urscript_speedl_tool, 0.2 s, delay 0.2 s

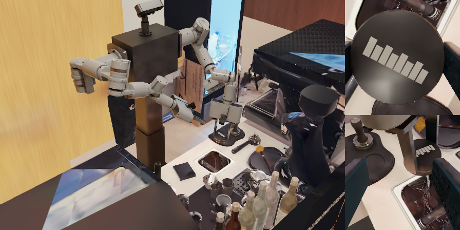R 150 1050 1501, 80 57 17, 21 0 -98, 48. L 256 1143 1485, -12 97 -21, -92 -3 39, 62. Base. Camera 1282, 0 56 83, 100 0 0

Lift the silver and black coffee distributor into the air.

speedl(in_tool([0.000, 0.000, 0.000, 0.00, 0.00, 0.00]), a=5) # right
rq_move(125) # right
speedl(in_tool([0.111, 0.039, -0.063, 0.11, 0.06, -0.24]), a=5) # left
rq_move(199) # left
set_base([0.000, 0.000, -0.01])
